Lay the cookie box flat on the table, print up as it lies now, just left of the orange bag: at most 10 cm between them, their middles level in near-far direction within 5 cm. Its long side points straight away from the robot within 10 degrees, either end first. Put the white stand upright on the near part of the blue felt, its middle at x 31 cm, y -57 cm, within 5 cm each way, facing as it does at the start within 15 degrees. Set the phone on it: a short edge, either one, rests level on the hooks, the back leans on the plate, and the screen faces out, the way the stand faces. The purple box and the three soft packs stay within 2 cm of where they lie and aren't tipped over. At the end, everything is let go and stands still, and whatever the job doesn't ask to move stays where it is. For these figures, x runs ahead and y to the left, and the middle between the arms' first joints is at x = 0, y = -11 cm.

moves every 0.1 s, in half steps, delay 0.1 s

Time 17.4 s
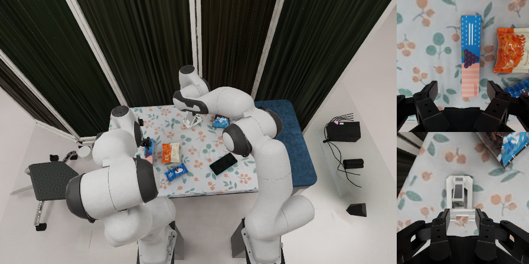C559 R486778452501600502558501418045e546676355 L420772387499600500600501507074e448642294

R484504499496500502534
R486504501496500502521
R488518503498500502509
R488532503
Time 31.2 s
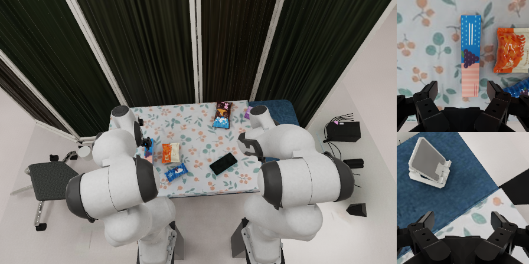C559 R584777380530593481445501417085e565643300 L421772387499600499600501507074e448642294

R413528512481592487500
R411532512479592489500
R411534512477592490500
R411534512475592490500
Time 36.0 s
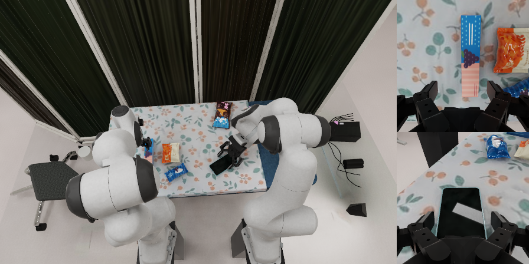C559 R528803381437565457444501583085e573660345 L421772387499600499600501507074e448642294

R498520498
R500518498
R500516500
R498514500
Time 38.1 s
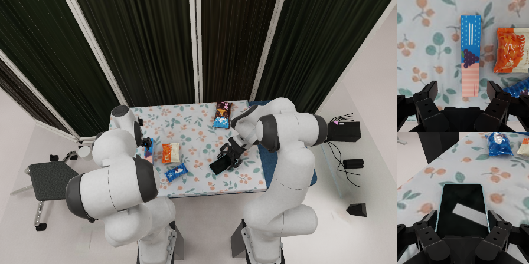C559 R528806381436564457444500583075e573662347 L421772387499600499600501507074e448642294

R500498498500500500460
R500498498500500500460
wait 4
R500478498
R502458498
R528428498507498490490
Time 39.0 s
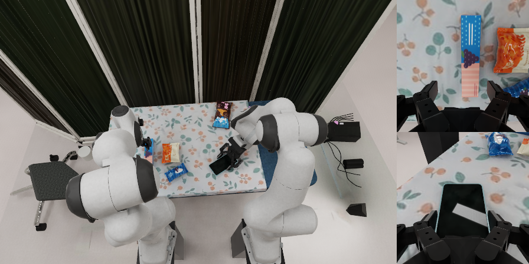C559 R528806381436564457444500583075e573662346 L421772387499600499600501507074e448642294

R554402500511498483490
R580398497516498475490
R595404490516496469490
R599416486516496467490
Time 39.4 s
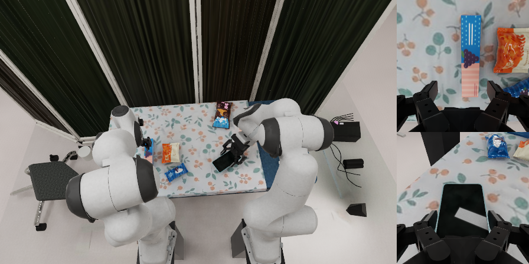C559 R534797383440570460443498582075e573656339 L421772387499600499600501507074e448642294

R577440483510498473490
R577450487512500473490
R583458489514498471490
R597456492516498467490
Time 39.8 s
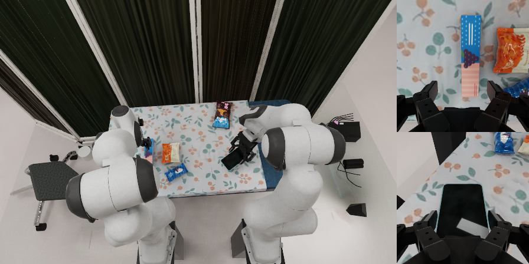C559 R545788382448578465442498581075e572648325 L420772387499600499600501507074e448642294

R580460495514500473490
R582456495514500471490
R587454494516500469490
R599452494520500465490
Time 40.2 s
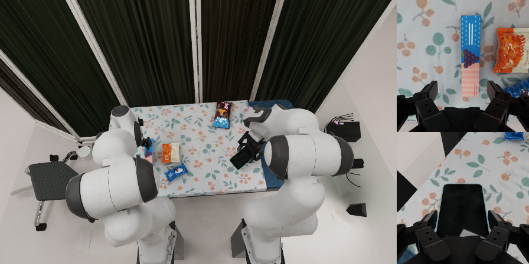C559 R556784382458586470440498580075e572645316 L420772387499600499600501507074e448642294

R579460493516500471490
R583460491518500469490
R589462492518500465490
R599462492522500463490
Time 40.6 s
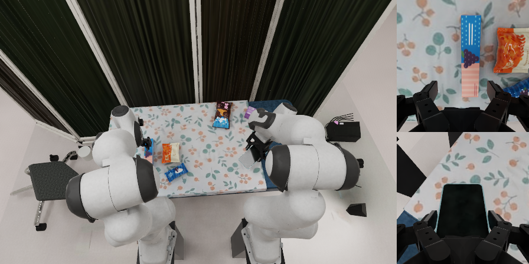C559 R567779381467592477439498579075e571643307 L420772387499600499600501507074e448642294

R605460491525500462490
R609458489525500460490
R605460489525498460490
R605460489525498460490
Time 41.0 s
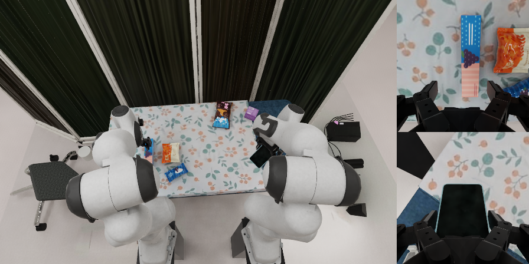C559 R581776381481597487438498578075e568642298 L420772387499600499600501507074e448642294

R605460489527498462490e431508427
R603460489527498462490e424512437
R607460489527496462490
R609458487527494460490
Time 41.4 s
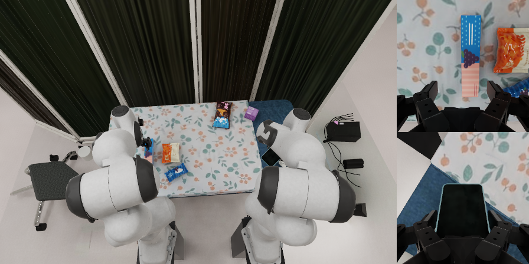C559 R594773380495600499438498578075e562643290 L420772387499600499600501507074e448642294

R605458489525494462490
R596470496520494465490e443512486
R584478504516494471490e455508507
R574486509514496477490
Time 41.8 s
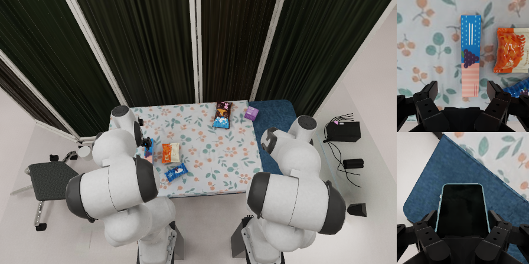C559 R608770379510599511436498577075e556644287 L420772387499600499600501507074e448642294

R559490514511498483490
R547490517509498487490
R535496520507498490490e494500532
R528502524505496492490e498500538
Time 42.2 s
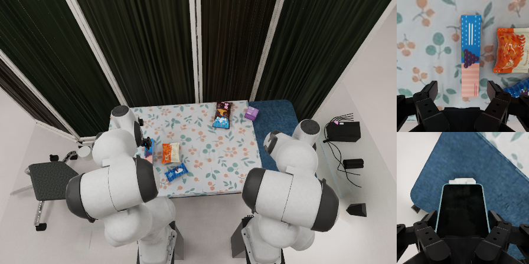C559 R616769379517597515436499577075e553644289 L420772387499600499600501507074e448642294

R524506526504496494490
R522508528
R520508531
R520508533
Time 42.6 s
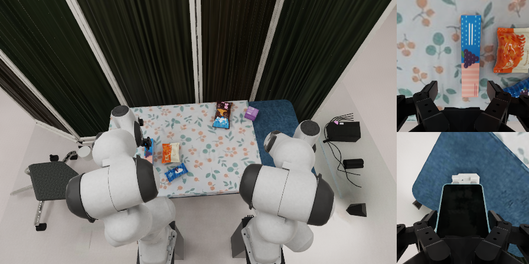C559 R619770379520597516435501576075e552644292 L420772387499600499600501507074e448642294

R518506531
R514502531
R512498529e510498527
R510496529e507500522
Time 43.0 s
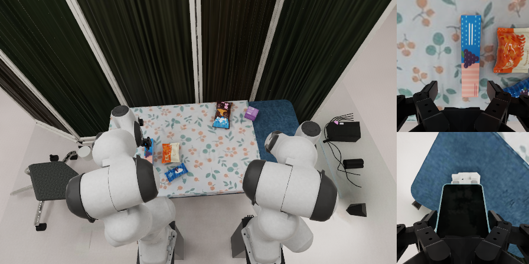C559 R620772380519597516435500576075e554644294 L420772387499600499600501507074e448642294

R510494527
R510492527
R509494523
R505498516
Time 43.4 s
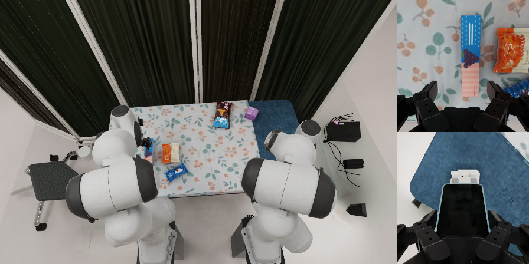C559 R621771382520596517435500576075e554644296 L420772387499600499600501507074e448642294

R501502508
hold
hold
hold
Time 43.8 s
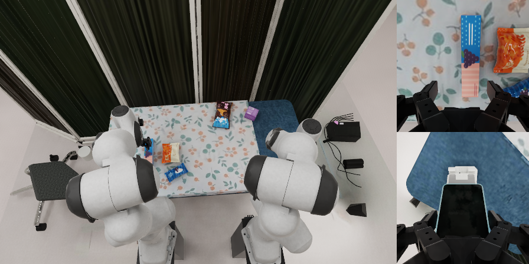C559 R621771383519597518434499575075e556644297 L420772387499600499600501507074e448642294

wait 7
R500508496
R498520496
R498532494
R497544492
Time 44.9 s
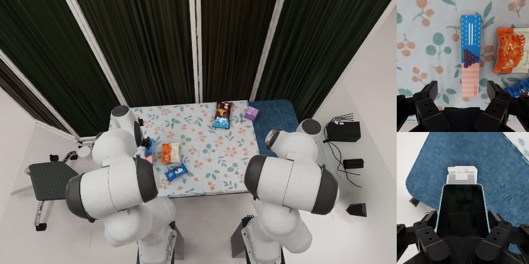C559 R621772383520596518434499575075e556644298 L420772387499600499600501507074e448642294

R496552494
R496552496
R498544500e531500542
R498538500e526500538
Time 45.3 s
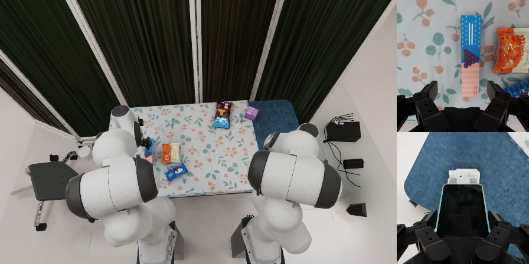C559 R621777382520596518434500575075e559643301 L420772387499600499600501507074e448642294

R496532502
R496524502
R496522502498502504490
R494524502
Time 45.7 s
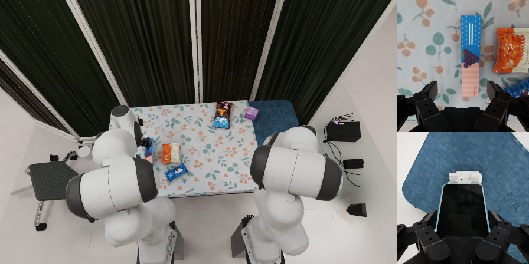C559 R621780382521596517434501575075e560644305 L420772387499600499600501507074e448642294

R494524502
R494524504
R494520504
R494516504
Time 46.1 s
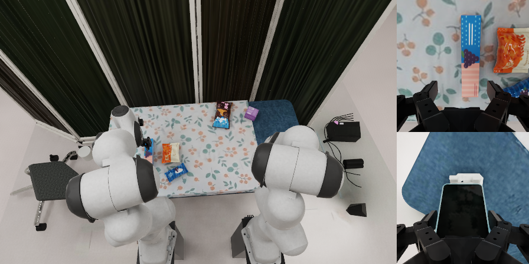C559 R621782381520596517434501575075e561644307 L420772387499600499600501507074e448642294

R494514504
R494510506
R494510506e509502511
R494510506
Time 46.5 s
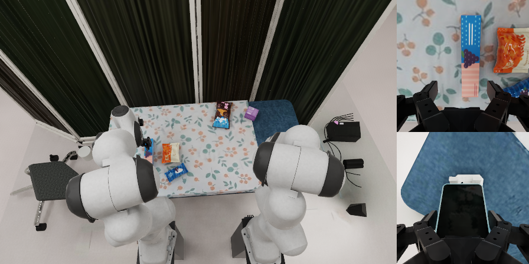C559 R621783381520597517434501575075e563644308 L420772387499600499600501507074e448642294

R496508504
R498506504
R498502504
R500500504
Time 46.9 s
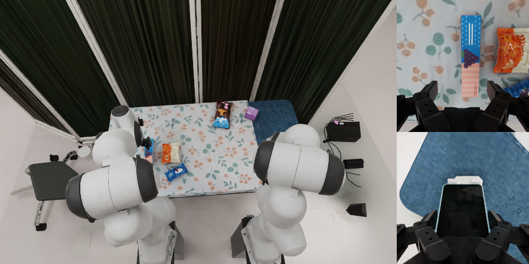C559 R620784381520597516435500576075e563644309 L420772387499600499600501507074e448642294

R500498504
hold
hold
hold
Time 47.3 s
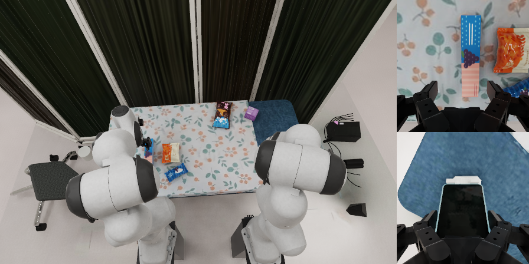C559 R620784382519597517435500576075e564644309 L420772387499600499600501507074e448642294

hold
hold
R502500498500500500514
R502500498500500500510
R502500498500500500510
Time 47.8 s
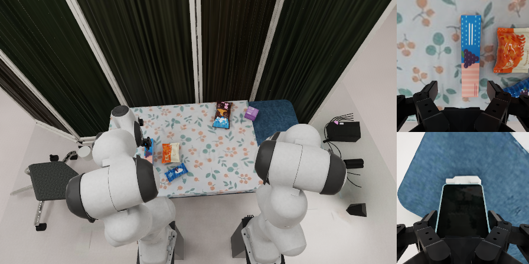C559 R620784382519597517435500576077e564644309 L420772387499600499600501507074e448642294

R500500498500500500507
R493490489
R485478481
R479448477496500502500e406506442
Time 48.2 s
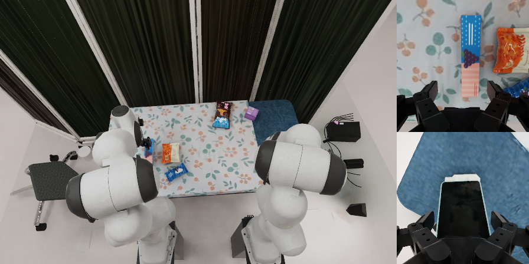C559 R620784383519597517435499576085e563644308 L420772387499600499600501507074e448642294

R476420474494498502500e369516417
R483370479492496503500
R491330487490496505500
R495328492492496505500
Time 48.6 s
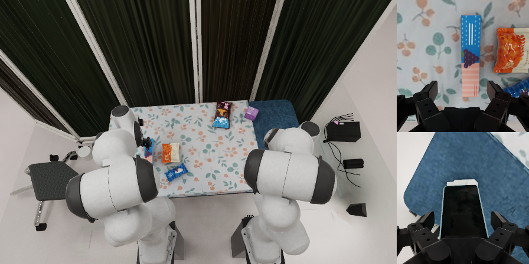C559 R619775381514598512436499577085e554645302 L420772387499600499600501507074e448642294

R492344495496496506500
R488402493498494504500
R485454491500494504500
R485490491500494504500
